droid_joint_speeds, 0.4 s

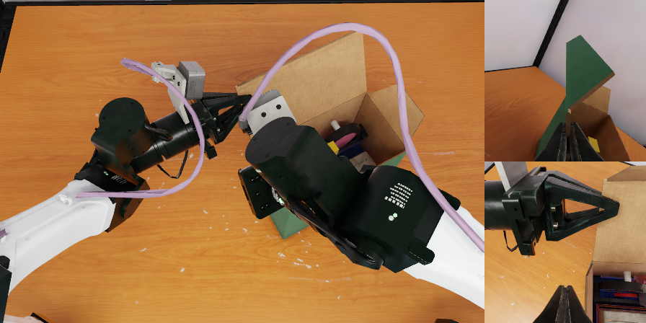R joints 57 79 82 -48 16 22, 244 -13 280, 60 41 -68, 50 -86 -8, 1. L joints -29 89 45 45 32 -27, 350 2 247, 47 -88 0, -78 -42 46, 2. Camera -7 -6 850, 40 2 -92, 0 -100 -2

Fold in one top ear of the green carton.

[0.08, 0.05, 0.02, 0.02, 0.05, 0.06, 1.00, 0.00, 0.00, 0.00, 0.00, 0.00, 0.00, 1.00]
